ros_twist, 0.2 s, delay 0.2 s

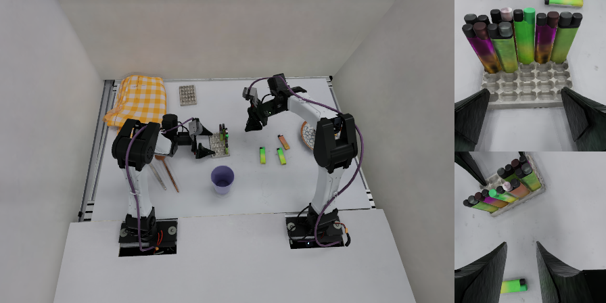R 390 -77 108, 4 80 -60, 92 -25 -29, 33. L 362 74 27, 10 -98 -17, -99 -10 0, 90. Camera -153 38 917, 47 -3 -88, -4 -100 2

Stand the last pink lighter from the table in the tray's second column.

right_twist: {linear: {x: 0.008, y: -0.084, z: -0.011}, angular: {x: -0.45, y: 0.33, z: -0.39}}
right_gripper: {position: 0.036}
left_twist: {linear: {x: 0.002, y: 0.000, z: 0.000}, angular: {x: 0.00, y: 0.01, z: -0.02}}
left_gripper: {position: 0.090}
